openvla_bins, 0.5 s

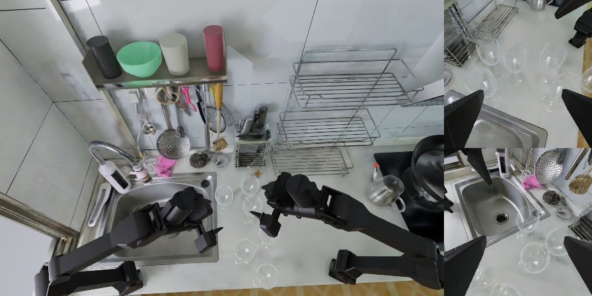R 117 163 715, -68 6 73, 46 -74 49, 86. L -27 211 721, 69 8 71, 42 76 -49, 86. Camera 976, -2 -57 -82

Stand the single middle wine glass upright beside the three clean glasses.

128 128 128 128 128 128 255 66 112 158 179 108 135 255
